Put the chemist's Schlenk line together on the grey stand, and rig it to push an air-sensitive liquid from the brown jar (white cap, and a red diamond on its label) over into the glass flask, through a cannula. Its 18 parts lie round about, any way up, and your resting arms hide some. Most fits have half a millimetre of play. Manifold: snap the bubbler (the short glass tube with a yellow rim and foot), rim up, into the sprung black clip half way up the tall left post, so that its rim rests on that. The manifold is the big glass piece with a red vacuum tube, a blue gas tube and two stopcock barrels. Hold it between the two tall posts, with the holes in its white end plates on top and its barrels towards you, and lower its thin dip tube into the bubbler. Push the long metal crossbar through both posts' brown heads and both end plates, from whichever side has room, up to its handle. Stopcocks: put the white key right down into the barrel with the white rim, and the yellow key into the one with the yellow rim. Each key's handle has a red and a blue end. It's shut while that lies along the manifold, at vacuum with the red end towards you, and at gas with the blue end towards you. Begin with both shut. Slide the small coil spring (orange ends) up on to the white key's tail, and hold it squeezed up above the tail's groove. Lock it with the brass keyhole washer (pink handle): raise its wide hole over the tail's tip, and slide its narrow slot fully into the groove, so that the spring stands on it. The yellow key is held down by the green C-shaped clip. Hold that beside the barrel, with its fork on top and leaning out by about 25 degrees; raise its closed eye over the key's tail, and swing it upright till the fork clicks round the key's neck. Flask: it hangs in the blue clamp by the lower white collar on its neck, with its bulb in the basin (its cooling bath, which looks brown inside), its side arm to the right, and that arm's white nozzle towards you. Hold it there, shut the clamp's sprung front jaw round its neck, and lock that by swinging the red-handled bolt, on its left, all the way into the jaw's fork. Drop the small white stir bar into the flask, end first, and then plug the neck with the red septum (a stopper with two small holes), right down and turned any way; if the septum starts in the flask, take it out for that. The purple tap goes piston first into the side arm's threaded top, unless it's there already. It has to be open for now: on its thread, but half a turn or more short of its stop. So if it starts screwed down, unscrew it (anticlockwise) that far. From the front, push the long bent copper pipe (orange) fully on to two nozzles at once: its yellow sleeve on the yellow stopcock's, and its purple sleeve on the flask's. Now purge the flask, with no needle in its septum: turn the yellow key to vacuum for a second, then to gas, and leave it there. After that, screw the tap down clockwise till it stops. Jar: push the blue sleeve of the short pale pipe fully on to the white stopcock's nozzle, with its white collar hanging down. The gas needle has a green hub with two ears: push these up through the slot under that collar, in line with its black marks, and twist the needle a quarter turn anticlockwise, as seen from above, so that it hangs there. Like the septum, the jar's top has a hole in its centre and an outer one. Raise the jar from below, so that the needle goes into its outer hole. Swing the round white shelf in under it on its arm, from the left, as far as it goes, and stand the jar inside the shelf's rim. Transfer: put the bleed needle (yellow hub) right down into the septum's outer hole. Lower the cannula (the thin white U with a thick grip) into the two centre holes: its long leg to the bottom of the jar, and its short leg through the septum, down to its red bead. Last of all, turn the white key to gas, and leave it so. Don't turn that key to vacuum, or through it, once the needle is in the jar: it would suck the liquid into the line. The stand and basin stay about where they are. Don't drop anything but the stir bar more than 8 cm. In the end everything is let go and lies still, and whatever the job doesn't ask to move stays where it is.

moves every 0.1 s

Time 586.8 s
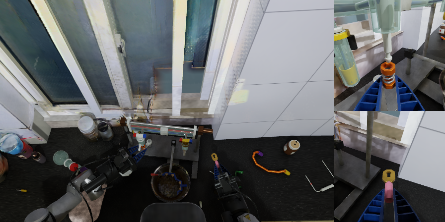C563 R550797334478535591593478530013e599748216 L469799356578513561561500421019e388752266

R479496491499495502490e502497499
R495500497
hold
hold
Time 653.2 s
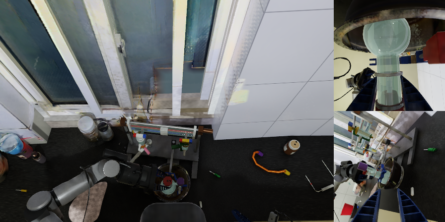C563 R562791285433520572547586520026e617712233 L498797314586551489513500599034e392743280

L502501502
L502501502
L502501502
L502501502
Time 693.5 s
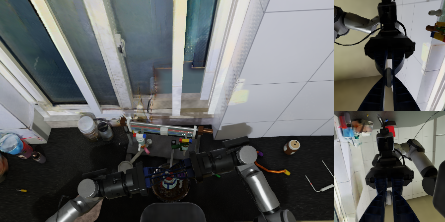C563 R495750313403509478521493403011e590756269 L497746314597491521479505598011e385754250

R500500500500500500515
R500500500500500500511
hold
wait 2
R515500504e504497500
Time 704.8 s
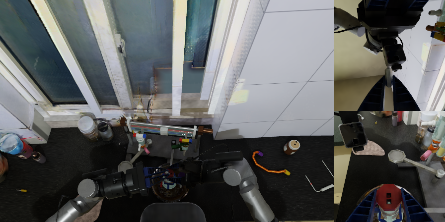C563 R496782321414550509510500599038e587762260 L497746314597491521479505598011e385754250

hold
hold
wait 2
R503488498
R507476497
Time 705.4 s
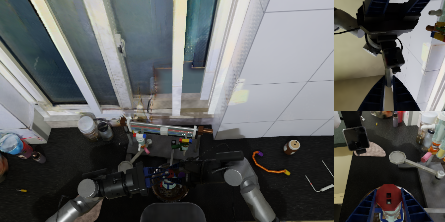C563 R496779320413549508510501599038e588761260 L497746314597491521479505598011e385754250

R515475496
R520481495
R522491495
R520497495
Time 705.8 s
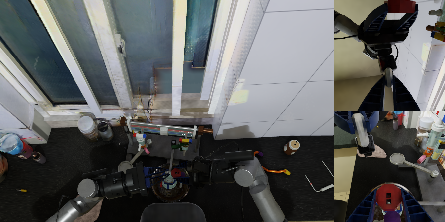C563 R503772319413549508510500600038e593758259 L497746314597491521479505598011e385754250

R517500495
R513500497
R511500498
R509500498
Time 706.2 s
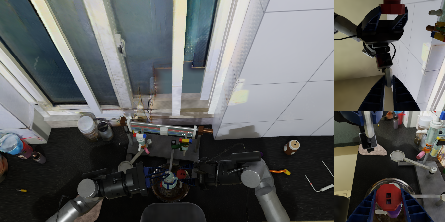C563 R508771317413549509510500600038e595756256 L497746314597491521479505598011e385754250

R508501498
R507501498
R507501498
R507501499e497503498
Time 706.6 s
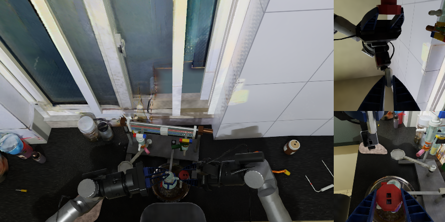C563 R511771316414550508510500600038e596756255 L497746314597491521479505598011e385754250

R507501499e496504498
R505500500
R503501500
hold
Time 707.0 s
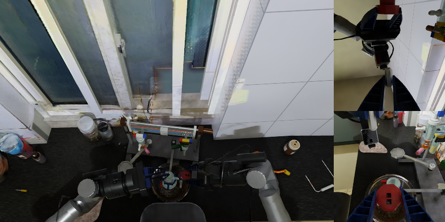C563 R513771316414550509510500600038e596757254 L497746314597491521479505598011e385754250

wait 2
L502509502499500502490e500499503
L507530506498500509490e501497511
L510555511497500516490e501495519
L508568514497499520490e502493524
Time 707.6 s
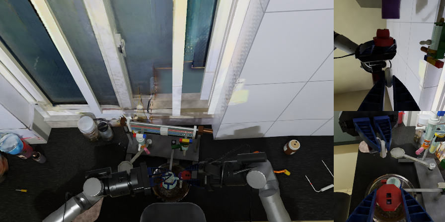C563 R513771316414550509510500599038e596757254 L499762317597508522477506597011e385753255

L503571514498499521490e502491525
L498560512499499518490e502491522
L497539509500499512490e502494514
L499515504501500505490e501497506
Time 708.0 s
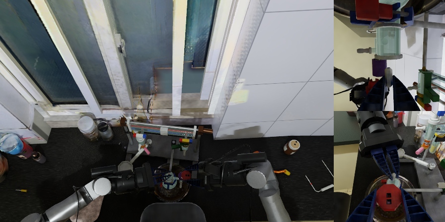C563 R513771316414550509510500599038e596757254 L499783321593529523475503597011e385750262

L500503501
hold
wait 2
L499502500
L499504499
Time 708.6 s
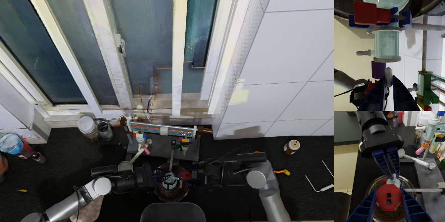C563 R513771316414550509510500599038e596757254 L499783322593529523475502597011e385750263

L500504499500499500490
L500503500
L501504499
L501504499500499499490
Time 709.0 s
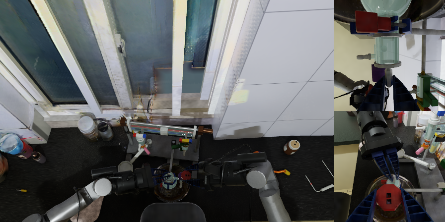C563 R513771316414550509510500599038e596757254 L498785322592529524474502597011e386751262

L500502499
L500502500
L500502501
L500502500
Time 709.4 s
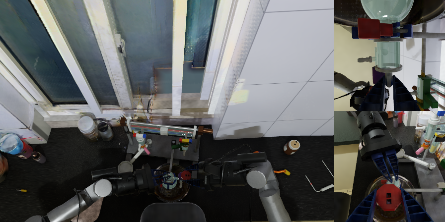C563 R513771316414550509510500599038e596757254 L498787321592529525473502596011e386752260

L501502501
L501503501
L501503500
L500502500
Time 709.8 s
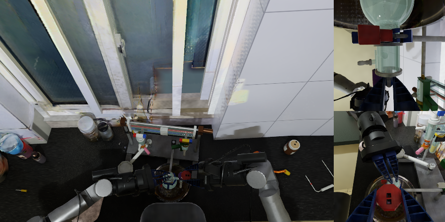C563 R513771316414550509510500599038e596757254 L498788321592529525473502596011e387753260

hold
hold
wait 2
L500499500500500500514
L500499500500500500511
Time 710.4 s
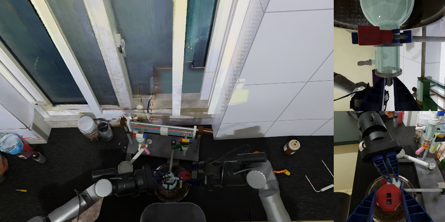C563 R513771316414550509510500599038e596757254 L498788321593529525473503596017e387753260

L500500500500500500508
hold
hold
hold
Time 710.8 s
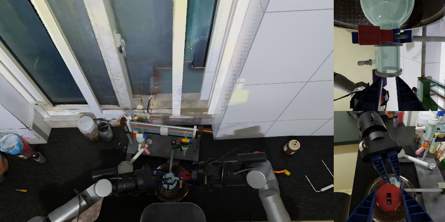C563 R513771316414550509510500599038e596757254 L498788321593529525473503596021e386753259

L489497499e494496493
L469491494e484489478
L464490492e482487474
L480495495e490492485
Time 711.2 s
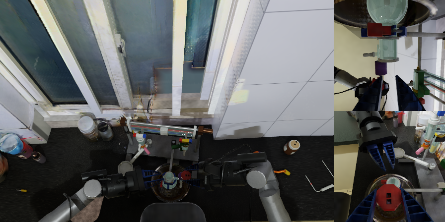C563 R513771316414550509510500599038e596757254 L489785319593529525474502596021e383750253

L495499498
hold
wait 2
L494503500498500501500e498497500
L480511501494500504500e493490499
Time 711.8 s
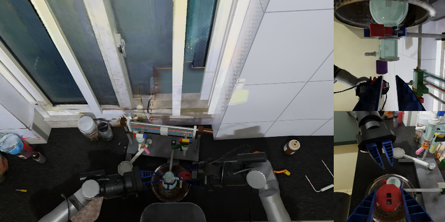C563 R513771316414550509510500599038e596757254 L486786318592530524474505596021e381748252

L459519503490500507500e488481498
L441520504486499509500e484472497
L428514505484497509500e482466497
L422501505484496507500e483461497
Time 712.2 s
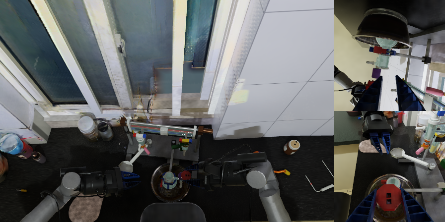C563 R513771316414550509510500599038e596757254 L461792318588544517471523593021e375737251

L421488506485496506500e485458498
L426475506487496504500e488458499
L436466506490496502500e491461499
L449464506493496501500e495466498
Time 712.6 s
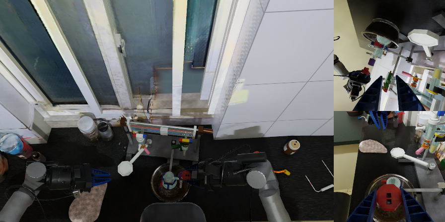C563 R513771316414550509510500599038e596757254 L433780318586549513466538586021e371721250

L463468505496497501500e497474499
L479480503e498484499
L492493501e499493499
L498499500
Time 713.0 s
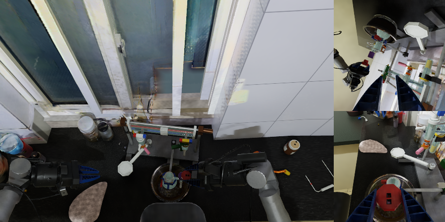C563 R513771316414550509510500599038e595757254 L426773319586550513464539585021e370715250

hold
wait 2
R486498504503499502490e493506504
R460492512510498507490e478517509
R451487512512497510490e474519510
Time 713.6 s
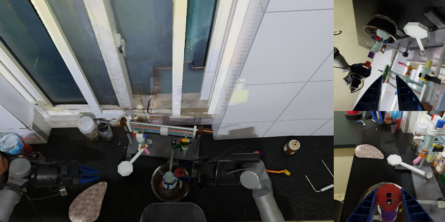C563 R504770319411543512509492599038e591760255 L426773319586550513464540584021e370715250

R472490504506498506490e486510505
R493497500
hold
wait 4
R496514503496502498490e497502502
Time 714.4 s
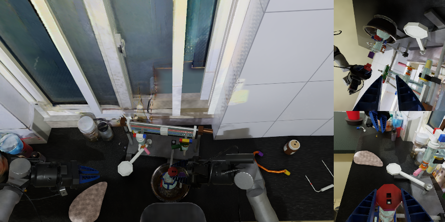C563 R499769320409540512509489599038e588763256 L425773319586550513464540584021e370714250

R489544507490505494490e492504504
R487551504489504493490e491505505
R492527499493501497490e495503503
R497505500
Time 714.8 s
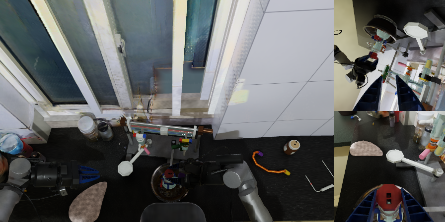C563 R496784321413548512513500599038e585764257 L425773319586550513464540584021e370714250

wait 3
R500503499
R500505499499500499490
R500506498
R500506499499500498490
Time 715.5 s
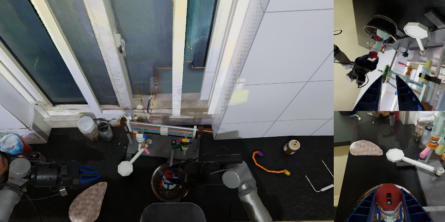C563 R495785321414549511514501599038e585764257 L425773319586550513464540584021e370714250

R501506499
R501506499
R501507500
R500507500
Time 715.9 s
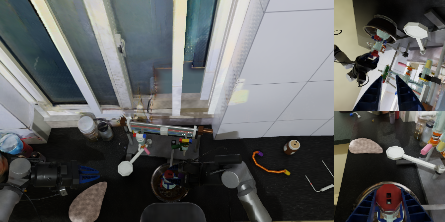C563 R496787321414550511514501599038e585764257 L425773319586550513464540584021e370714250

R500506499e504497499
R500507499e505497499
R502508499
R501507499
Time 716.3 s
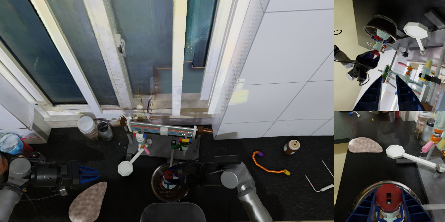C563 R495789321414550511514501599038e586764257 L425773319586550513464540584021e370714250

R501507499
R501507499
R500507499
R500505499
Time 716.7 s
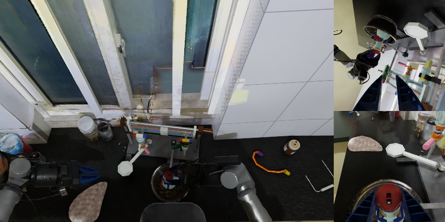C563 R495791321414550511514501599038e586764256 L425773319586550513464540584021e370714250

R501504499
R500500500
hold
hold
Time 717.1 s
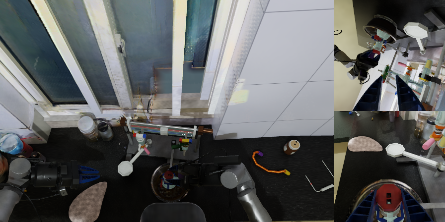C563 R495791321414550511514501599038e586764256 L425773319586550513464540584021e370714250

hold
R500501500501500500514
R500500500501500500513
R500500499500500500510
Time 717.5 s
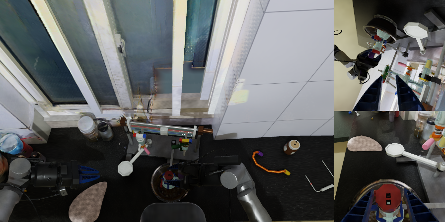C563 R495791321414550512514500599048e586764256 L425773319586550513464540584021e370714250

hold
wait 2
R511495499e506496497
R529484496e517489493
R535481497e520487491
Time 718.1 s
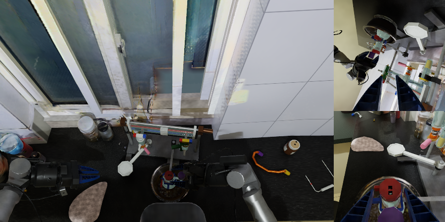C563 R502786320414549511513501599049e589762255 L425773319586550513464540584021e370714250

R520490499e511493495
R505498500
hold
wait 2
R488491505505498497500e500497511
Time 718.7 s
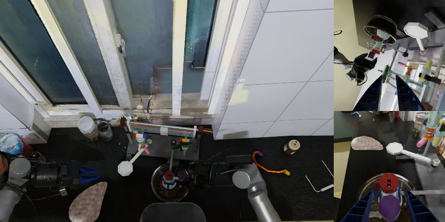C563 R504785320415551512514500599049e591760255 L425773319586550513464540584021e370714250

R459469511516495494500e501490532
R435444507527491494500e500483548
R443448496524490497500e499483540
R472473493512494500500e499491519
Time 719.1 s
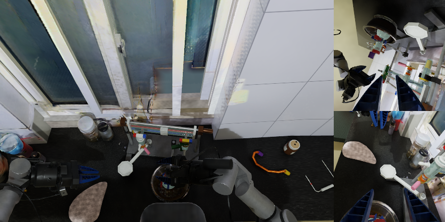C563 R485768321416550519504471596049e591756268 L425773319586550513464540584021e370714250

R494494497503498500500
R500500500
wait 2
R500500501e500499501
R500500503500501499500e501498503
R500500506500503499500e502496505
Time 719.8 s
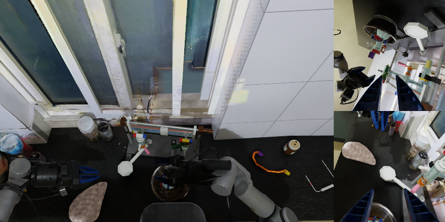C563 R484767322416551520505470595049e591754270 L425773319586550513464540584021e370714250

R499498509500504499500e503494506
R498497510500505499500e503492508
R498496512501506500500e504490509
R498496513501506500500e505488509
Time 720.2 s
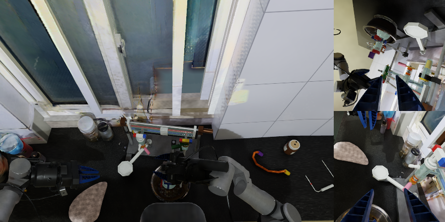C563 R483767326418551526512470595049e592752272 L425773319586550513464540584021e370714250

R498494514502507500500e505486512
R497491516502507500500e505484513
R497490515502507501500e505482514
R497487517503507502500e506480513
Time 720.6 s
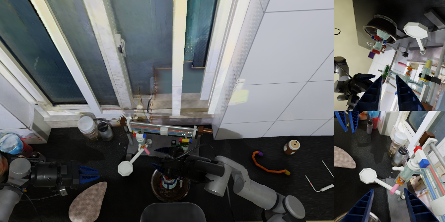C563 R482763334421549538525469592049e594744278 L425773319586550513464540584021e370714250

R496486514503507503500e506479512
R496483514504506504500e506477512
R495482511504505504500e506476511
R496481510504505505500e506475510
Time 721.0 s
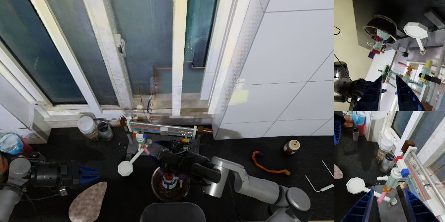C563 R481757340423543547535467588049e596736282 L425773319586550513464540584021e370714250

R495479506504503506500e506474508
R495480504503502506500e506473507
R495479501502500507500e506472506
R495480497502499507500e506472504
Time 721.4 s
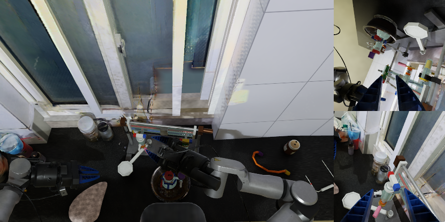C563 R479747342420531552543469585049e599724285 L425773319586550513464540584021e370714250

R496482496502499506500e505473502
R495484492501497506500e505474501
R497486490499496505500e505474499
R499489488498495504500e505474497
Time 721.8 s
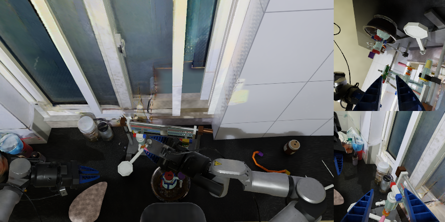C563 R477741339416524549542473586049e601715286 L425773319586550513464540584021e370714250

R499490487498495504500e505475496
R501493485497496503500e504477495
R502496484496495502500e504478494
R503498485496495501500e504480493
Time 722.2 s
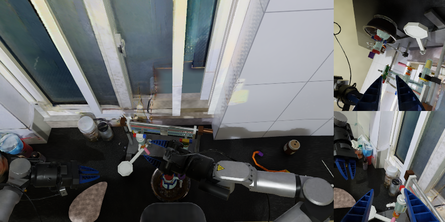C563 R478737333411522541537481591049e603704283 L425773319586550513464540584021e370714250

R505500486495496500500e504482492
R505501485495496500500e504483492
R506502487495497500500e503485492
R506504488495497499500e503487492
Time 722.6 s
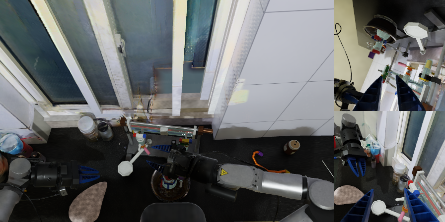C563 R480738327410525534532488594049e604698280 L425773319586550513464540584021e370714250

R506504489495498498500e503489493
R506503491495498498500e502490493
R505502492496498499500e502493494
R505503495e502495495
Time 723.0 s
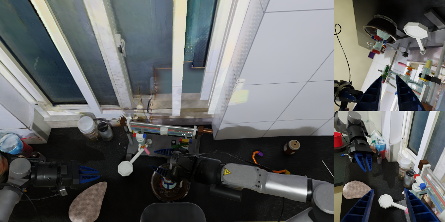C563 R483739324409529530530493595049e605694278 L425773319586550513464540584021e370714250

R504503496498500499500e501496496
R502502496e500496498
Re500498499
hold
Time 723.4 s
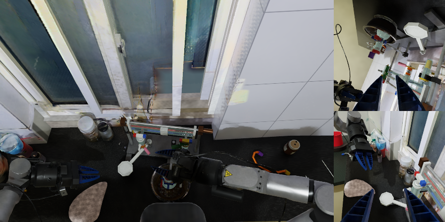C563 R484740323410530530530495595049e606693277 L425773319586550513464540584021e370714250

hold
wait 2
R499500498e500501500
R497500497498498501500e499501502
R494500494497497501500e498501504
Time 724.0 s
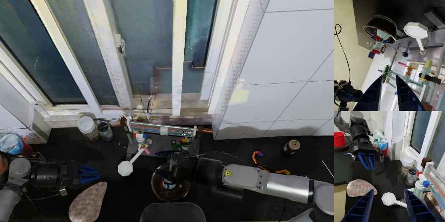C563 R483740322409530528528496596049e605693277 L425773319586550513464540584021e370714250

R492501492495496501500e496500507
R489501487494494501500e495500508
R488502486493493500500e494500510
R487504483491492499500e492500512
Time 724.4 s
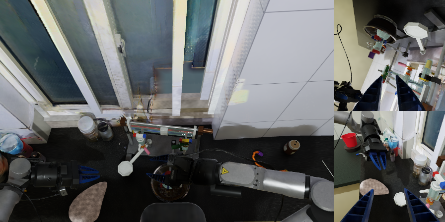C563 R479741317407532518521505598049e604693280 L425773319586550513464540584021e370714250

R488506481491491498500e491500513
R489509480490491496500e490500514
R491512479489491494500e489499515
R493514479488491492500e487498515
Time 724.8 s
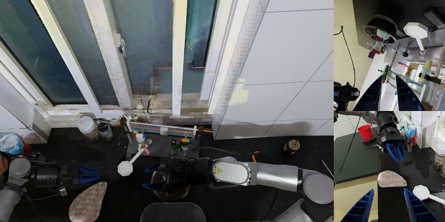C563 R476745307408540500508519598049e600693285 L425773319586550513464540584021e370714250

R497517480488492490500e486497515
R501520482489493487500e485496515
R505523484489494485500e484496515
R509524488489496483500e483496515
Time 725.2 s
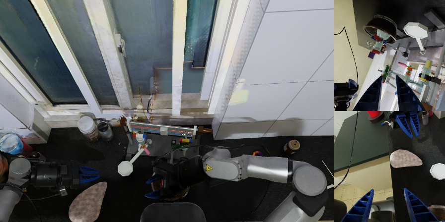C563 R478755299421558481505537593049e593691291 L425773319586550513464540584021e370714250

R513525492490498481500e482495514
R516525497493500480500e481494514
R519525501494502478500e481494513
R522523505495503478500e480494512
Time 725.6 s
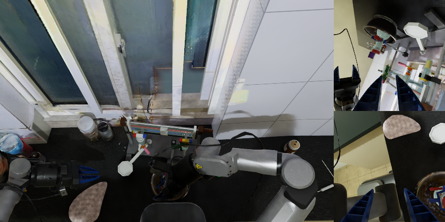C563 R486766298442578475520543588049e585689296 L425773319586550513464540584021e370714250

R523520510498505478500e480493511
R524518515500507478500e481493510
R524514517501508479500e481493509
R524511519502509480500e482493508
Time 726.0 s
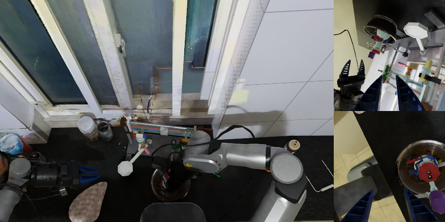C563 R497773305468593482543531585049e578686300 L425773319586550513464540584021e370714250

R523507520504509482500e483493506
R521504521505510483500e485494505
R519502520505510485500e486495505
R516500518505508488500e488495503
